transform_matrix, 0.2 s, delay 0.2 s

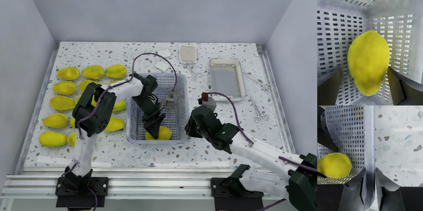R 221 -119 96, 65 26 -71, 2 -94 -33, 14. L 222 15 49, -51 -59 -63, -76 -3 65, 73. Camera -159 7 962, 49 0 -87, 1 -100 0
right matrix: 0.757 0.017 0.653 0.221 -0.204 -0.944 0.261 -0.119 0.620 -0.331 -0.711 0.096; gripper: 0.014
left matrix: 0.404 -0.758 -0.512 0.222 -0.808 -0.033 -0.588 0.015 0.429 0.651 -0.626 0.049; gripper: 0.073

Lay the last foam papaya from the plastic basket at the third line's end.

right matrix: 0.757 0.017 0.653 0.222 -0.203 -0.944 0.260 -0.119 0.621 -0.330 -0.711 0.096; gripper: 0.000
left matrix: 0.387 -0.790 -0.476 0.219 -0.799 -0.029 -0.600 0.010 0.460 0.613 -0.642 0.050
